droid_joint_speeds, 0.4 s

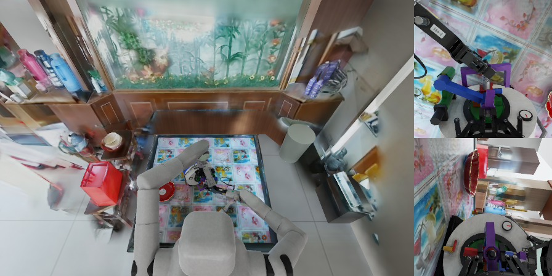R joints 36 38 -65 -79 -57 -29 -20, 449 18 111, 31 94 -13, -7 16 99, 24. L joints -112 5 130 -60 -33 -22 -70, 499 44 174, 0 -2 -100, -44 90 -1, 9. Camera -72 14 1237, 64 0 -77, 2 -100 1

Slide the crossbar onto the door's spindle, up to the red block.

[0.01, -0.02, 0.00, 0.03, 0.00, -0.01, 0.00, 1.00, 0.00, 0.00, 0.00, 0.00, 0.00, 0.00, 0.00, 1.00]
